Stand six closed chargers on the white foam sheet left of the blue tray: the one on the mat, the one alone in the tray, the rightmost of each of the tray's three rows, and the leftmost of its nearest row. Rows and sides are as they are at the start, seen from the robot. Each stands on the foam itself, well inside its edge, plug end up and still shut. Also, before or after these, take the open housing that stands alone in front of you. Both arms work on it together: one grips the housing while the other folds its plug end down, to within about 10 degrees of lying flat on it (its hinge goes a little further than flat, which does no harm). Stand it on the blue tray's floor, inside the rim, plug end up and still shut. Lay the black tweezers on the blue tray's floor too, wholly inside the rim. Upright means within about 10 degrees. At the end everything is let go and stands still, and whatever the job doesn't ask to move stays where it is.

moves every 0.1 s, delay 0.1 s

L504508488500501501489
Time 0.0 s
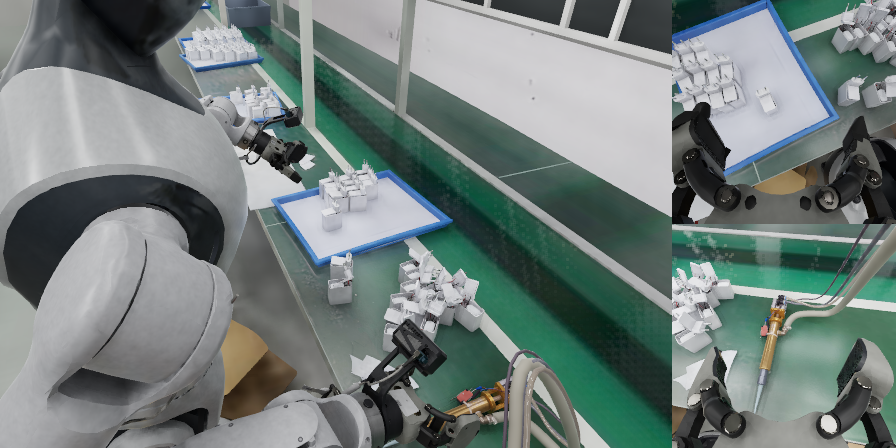C535 R542647352583530547550497413121e417621290 L483639511583556497497498400121e385627453

L508516476500502502489
L515525458500503502475
L518531449501503503481e491501473
L520533442500504503469e487498476
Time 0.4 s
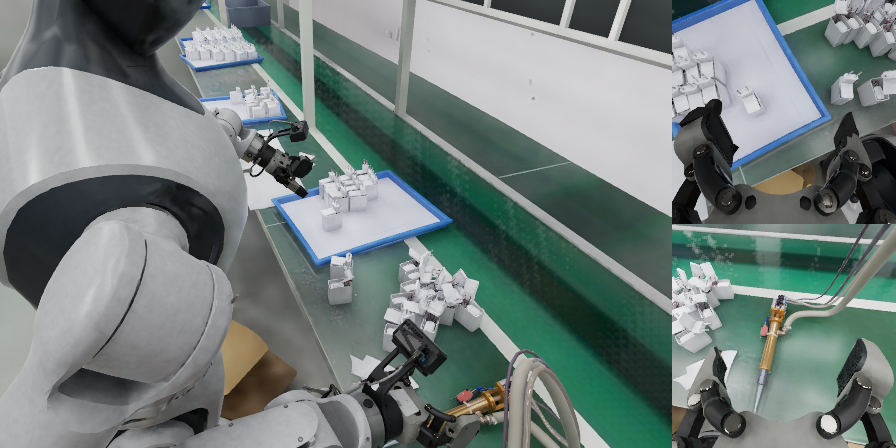C535 R542647352583530547550497413121e417621290 L488648498581558496496500400095e385629445

L517537440500506505479
L518534443499505504471
L519531446499504503481e497499481
L515522459500503502481e493497493
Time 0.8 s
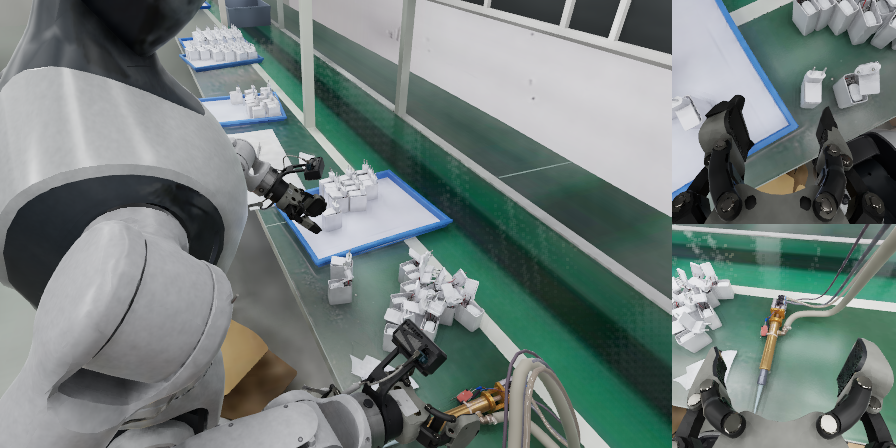C535 R542647352583530547550497413121e417621290 L495662477577563492490500400060e383629436

L508517469500503502490
L504508485500501501495
L502503494
hold
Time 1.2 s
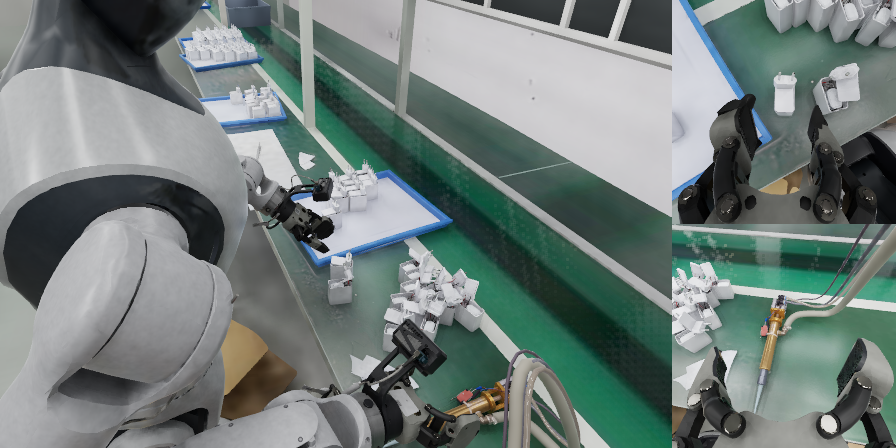C535 R542647352583530547550497413121e417621290 L497666469576565491488500401051e382629434

hold
L506512500500501500500
L511524499
L513530498
L513529497e506503512
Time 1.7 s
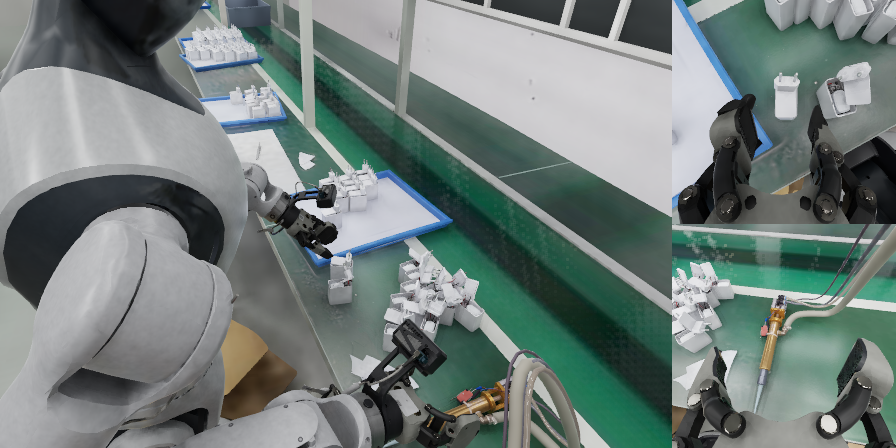C535 R542647352583530547550497413121e417621290 L500674469576564490487500401051e384630436

L512525498e505502514
L509524498
L505514499500501500491
L501506499500501500491
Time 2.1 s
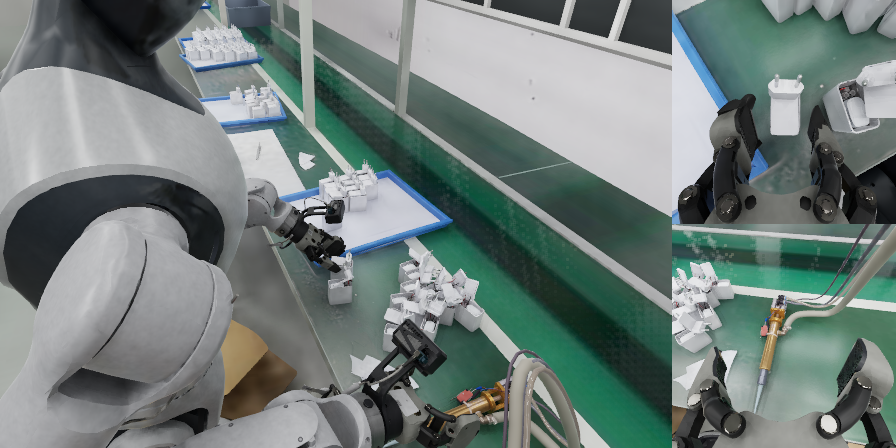C535 R542647352583530547550497413121e417621290 L504682468576564490487500401048e387631438

L500502500500500500467
L500501500500500500472
L500500500500500500483
L500499499500500500483
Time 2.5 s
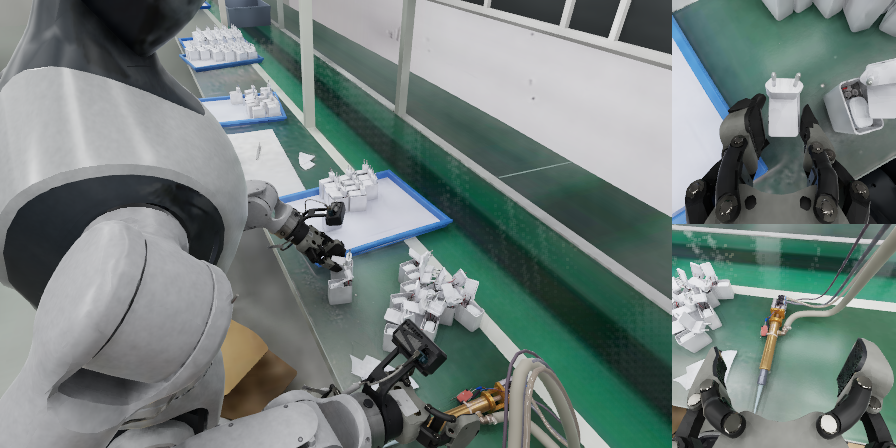C535 R542647352583530547550497413121e417621290 L504682468576564490486500401033e387631439

L500487499500500500483
L500474500e496498504
L501470501e496498506
L500474502
L500486501
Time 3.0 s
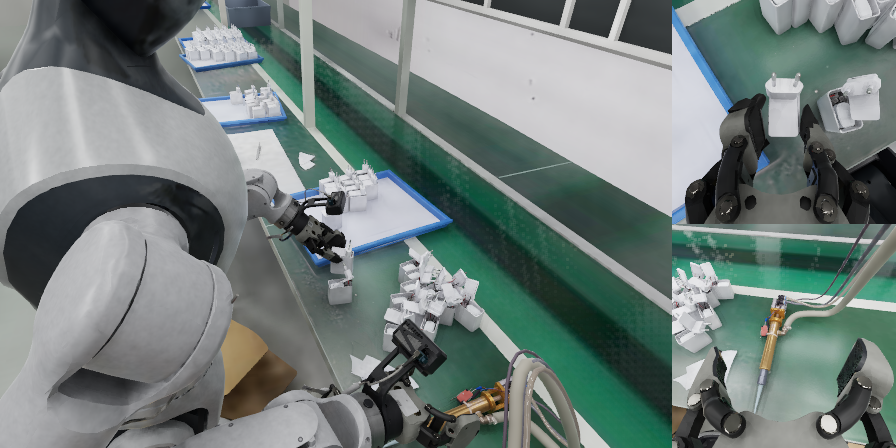C535 R542647352583530547550497413121e417621290 L504673468576565489486500401033e386630440

L501494502
hold
hold
L493498514500496500490
L486497527500491500490
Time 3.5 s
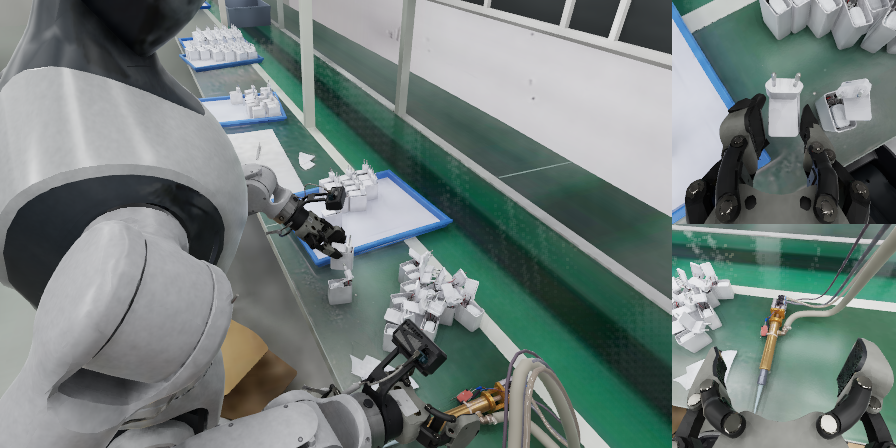C535 R542647352583530547550497413121e417621290 L504671470576564491488500401033e385630439

L475497544500485500490
L470497553500482500490
L466497560500481500490
L466496560500481500490
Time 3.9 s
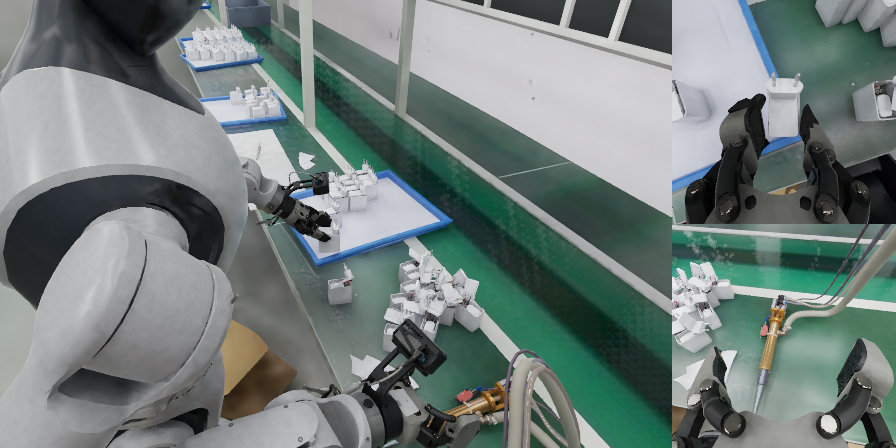C535 R542647352583530547550497413121e417621290 L493669490576564508511500401033e382629438

L465497561500480500490
L465498560500480500490
L466499561500480500490
L469498561500479500490
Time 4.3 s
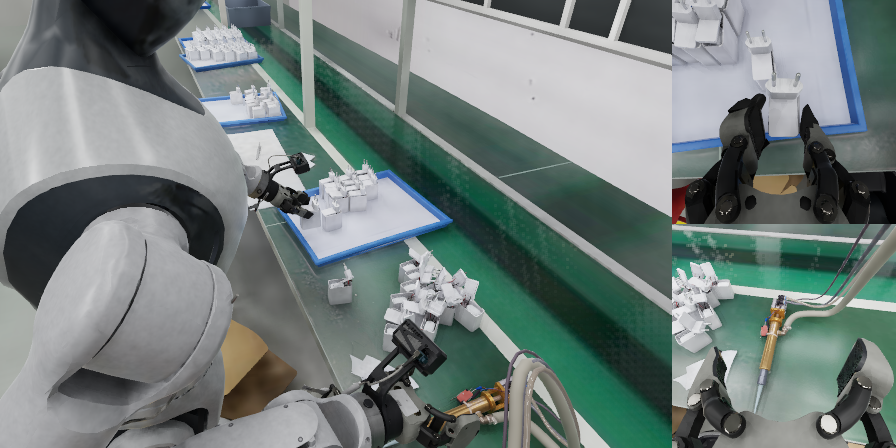C535 R542647352583530547550497413121e417621290 L480669514571564529538500408033e382629439

L471499562500480500490
L473499563500480500490
L473501565500480500490
L476501564500481500490
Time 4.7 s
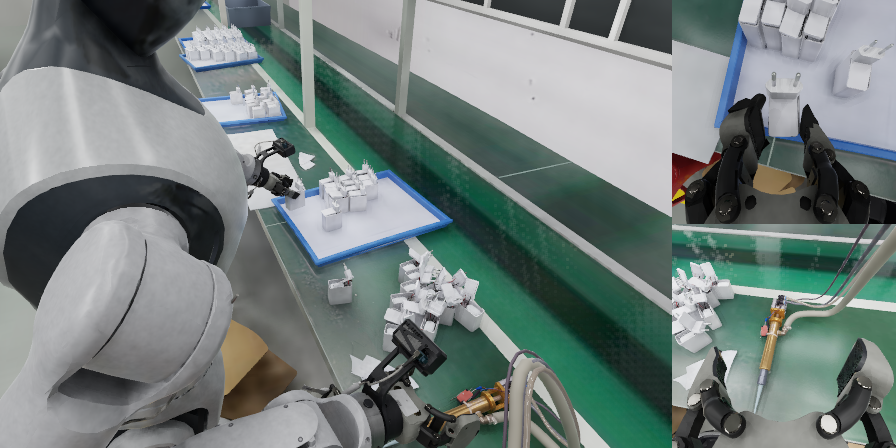C535 R542647352583530547550497413121e417621290 L470669537561564546561499421033e387630443

L477503565500480500490
L479503565500480500490
L480504565500481500490
L481503566501481499490
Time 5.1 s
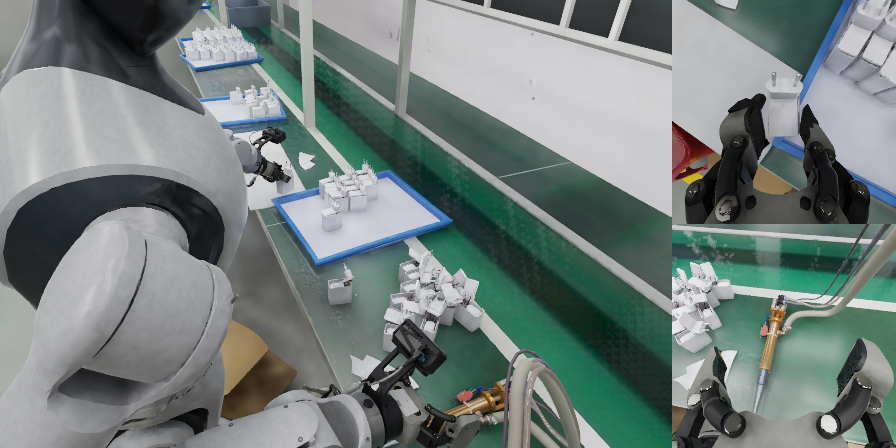C535 R542647352583530547550497413121e417621290 L460671566543565563583500444033e398630456

L481504565501480499490
L481505564500480500490
L485505556499483500490
L489505548500485499490
